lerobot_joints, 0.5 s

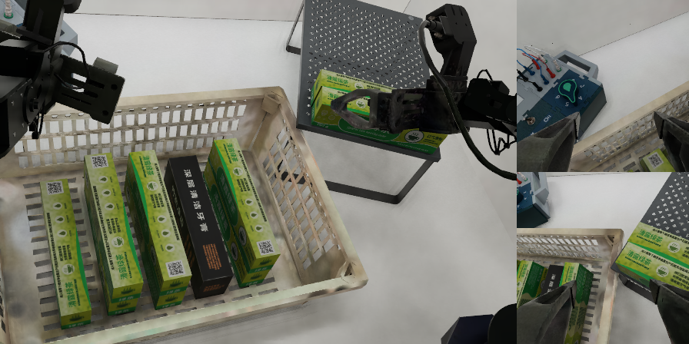R joints 19 -23 54 39 14 -26, 313 -144 228, 64 40 -66, 31 -92 -26, 69. L joints -14 -24 56 -8 3 17, 347 209 249, 80 -21 -56, -33 -94 -12, 69. Camera -118 201 713, 54 -31 -78, -18 -95 26
{"right_j1.pos": 19.0, "right_j2.pos": -22.9, "right_j3.pos": 54.2, "right_j4.pos": 38.7, "right_j5.pos": 13.7, "right_j6.pos": -26.1, "right_grip.pos": 100, "left_j1.pos": -13.8, "left_j2.pos": -24.4, "left_j3.pos": 55.9, "left_j4.pos": -7.8, "left_j5.pos": 2.5, "left_j6.pos": 16.6, "left_grip.pos": 100}

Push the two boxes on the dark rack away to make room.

{"right_j1.pos": 18.7, "right_j2.pos": -24.4, "right_j3.pos": 51.2, "right_j4.pos": 19.9, "right_j5.pos": 20.8, "right_j6.pos": -1.7, "right_grip.pos": 100, "left_j1.pos": -17.8, "left_j2.pos": -20.9, "left_j3.pos": 47.9, "left_j4.pos": -12.8, "left_j5.pos": 17.4, "left_j6.pos": 38.7, "left_grip.pos": 99}
